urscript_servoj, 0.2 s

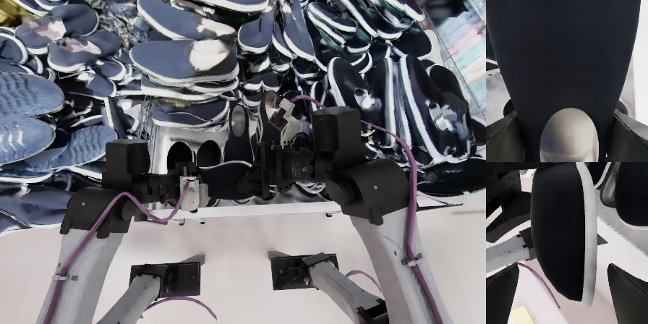R joints 15 74 88 -64 -45 17, 225 -40 331, 25 80 -55, 36 -60 -71, 76. L joints -9 69 68 -58 52 76, 250 77 254, 20 -83 -52, -93 0 -36, 56. Camera 109 -5 764, 35 -4 -94, -5 -100 3
servoj([0.2585, 1.2992, 1.5300, -1.1194, -0.7851, 0.3045]) # right
rq_move(34) # right
servoj([-0.1549, 1.1968, 1.1948, -1.0107, 0.9053, 1.3341]) # left
rq_move(92) # left

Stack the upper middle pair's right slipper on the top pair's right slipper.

servoj([0.3000, 1.2913, 1.4900, -1.0574, -0.7392, 0.3742]) # right
rq_move(31) # right
servoj([-0.1572, 1.1848, 1.1947, -1.0045, 0.9085, 1.3315]) # left
rq_move(131) # left
